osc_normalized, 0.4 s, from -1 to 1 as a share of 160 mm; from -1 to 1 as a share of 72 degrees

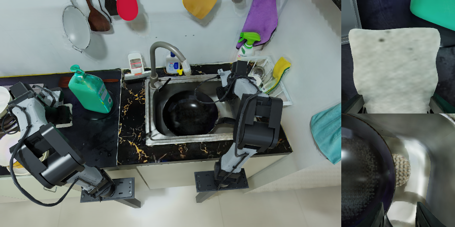R 372 -304 247, 43 1 -90, 17 -98 7, 32. L 277 400 303, 35 2 -94, 4 -100 0, 56. Camera -139 -17 1021, 49 -3 -87, -8 -100 -1

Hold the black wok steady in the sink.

[0.000, 0.000, 0.000, 0.000, 0.000, 0.000, 0.34, 0.188, 0.223, -0.029, -0.001, 0.026, 0.044, 0.65]
